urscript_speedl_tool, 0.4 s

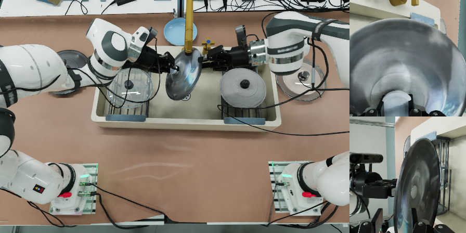R 97 704 461, -94 34 4, 34 94 -3, 43. L -15 765 467, 77 64 -4, 64 -77 -2, 32. Camera 1035, -2 95 32, 100 2 0

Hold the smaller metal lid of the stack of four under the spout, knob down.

speedl(in_tool([0.000, 0.001, 0.003, -0.01, -0.01, 0.00]), a=5) # right
rq_move(253) # right
speedl(in_tool([-0.001, 0.000, 0.000, 0.00, 0.00, 0.00]), a=5) # left
rq_move(255) # left
